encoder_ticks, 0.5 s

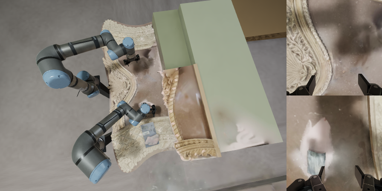R joints -50 -113 -105 -52 90 48, 526 -65 41, 0 0 -100, -15 -99 0, 62. L joints -68 -87 -107 -75 90 278, 477 378 217, 0 0 -100, 97 24 0, 83. Camera 496 -124 1191, 3 19 -98, 99 -16 1
1478,763,850,1459,3075,2595,62,1271,1055,827,1192,3072,5210,83

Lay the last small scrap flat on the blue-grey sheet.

1524,686,903,1483,3075,2670,63,1271,1055,827,1192,3072,5210,84
